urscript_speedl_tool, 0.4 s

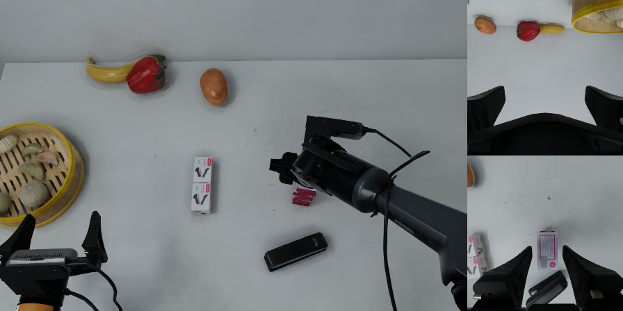R 116 731 306, 7 94 33, 98 -1 -19, 54. L -293 634 188, -2 20 98, -100 3 -2, 100. Camera 830, -3 90 43, 100 3 0

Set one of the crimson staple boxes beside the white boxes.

speedl(in_tool([0.000, 0.000, 0.001, 0.00, 0.00, 0.01]), a=5) # right
rq_move(131) # right
speedl(in_tool([0.000, 0.000, 0.000, 0.00, 0.00, 0.00]), a=5) # left
rq_move(0) # left
